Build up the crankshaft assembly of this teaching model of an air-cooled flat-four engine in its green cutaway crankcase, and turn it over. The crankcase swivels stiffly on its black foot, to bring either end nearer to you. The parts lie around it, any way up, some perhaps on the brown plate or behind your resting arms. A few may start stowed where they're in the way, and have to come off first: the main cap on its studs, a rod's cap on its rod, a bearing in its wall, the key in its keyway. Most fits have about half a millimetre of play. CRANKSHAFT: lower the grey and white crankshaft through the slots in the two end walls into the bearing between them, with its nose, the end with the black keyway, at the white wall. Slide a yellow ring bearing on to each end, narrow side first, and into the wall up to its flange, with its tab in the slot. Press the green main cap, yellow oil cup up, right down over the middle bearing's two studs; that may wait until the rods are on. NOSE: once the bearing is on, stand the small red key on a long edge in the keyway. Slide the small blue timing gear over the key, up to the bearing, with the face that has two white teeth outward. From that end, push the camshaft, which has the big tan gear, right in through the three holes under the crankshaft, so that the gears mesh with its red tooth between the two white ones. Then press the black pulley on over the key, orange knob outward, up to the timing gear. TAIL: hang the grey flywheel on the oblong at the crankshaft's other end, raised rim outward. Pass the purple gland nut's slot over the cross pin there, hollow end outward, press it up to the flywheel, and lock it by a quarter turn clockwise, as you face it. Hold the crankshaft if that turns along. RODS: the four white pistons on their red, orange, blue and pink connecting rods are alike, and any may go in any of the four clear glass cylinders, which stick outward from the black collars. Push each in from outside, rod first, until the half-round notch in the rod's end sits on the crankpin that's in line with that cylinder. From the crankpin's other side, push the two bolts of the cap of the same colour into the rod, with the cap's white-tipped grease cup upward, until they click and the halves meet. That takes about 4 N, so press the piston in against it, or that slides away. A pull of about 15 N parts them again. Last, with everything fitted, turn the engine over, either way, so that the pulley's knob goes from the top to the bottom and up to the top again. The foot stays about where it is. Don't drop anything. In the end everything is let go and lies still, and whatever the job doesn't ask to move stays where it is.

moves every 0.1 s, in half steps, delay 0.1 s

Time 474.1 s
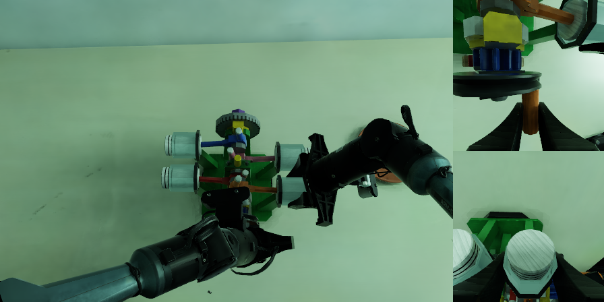C563 R532686321451587500499500400048 L514688297532592525594467499018

L491520495
L491518495
L489518495
L489518495496496503490
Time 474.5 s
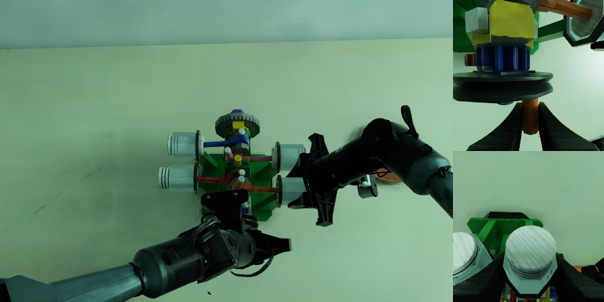C563 R532686321451587500499500400048 L513691297531592524595469499018

L489520495
L490520497
L487522496
L487522496
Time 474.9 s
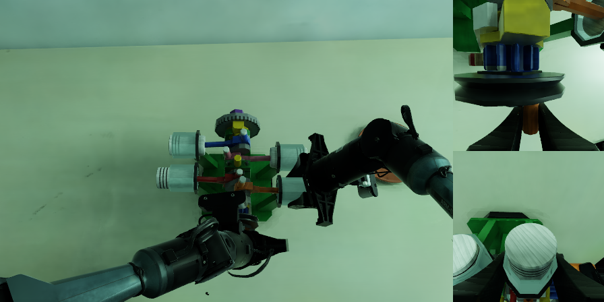C563 R532686321451587500500500400048 L512692297530592524595469500018

L485524496
L485524494
L481526495
L477528495
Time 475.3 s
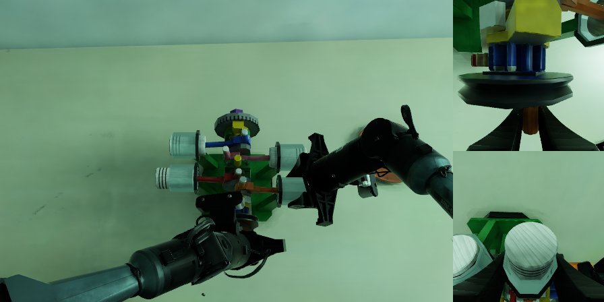C563 R532686321451587500500500400048 L512693297531592525595468500018

L471530494497498505490
L469530494495498505490
L467526495495498505490
L465524495495498505490
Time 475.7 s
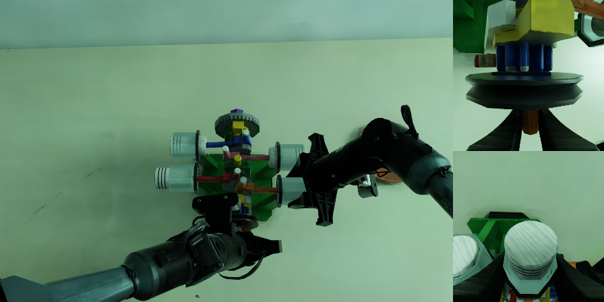C563 R532686321451587500500500400048 L510694297533591526594466499018

L461524496495498507490
L463520497495496507490
L463516497495496505490
L463512497497496505490
